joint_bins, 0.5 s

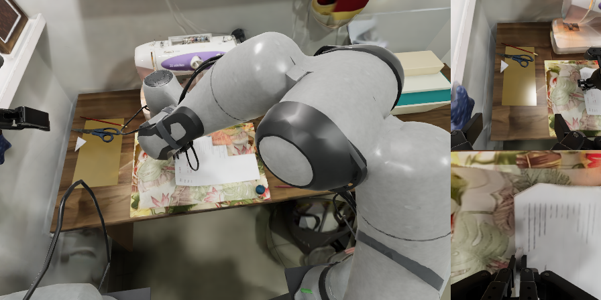R joints 39 30 1 -113 -1 144 39, 473 93 49, 1 1 -100, 1 -100 -1, 9. L joints 4 -63 6 -161 0 126 8, 352 354 392, 48 -2 -88, -2 -100 1, 88. Camera -18 6 817, 54 -9 -84, -13 -99 3

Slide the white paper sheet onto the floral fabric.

136 140 129 146 127 122 137 1 128 128 128 128 128 128 128 255
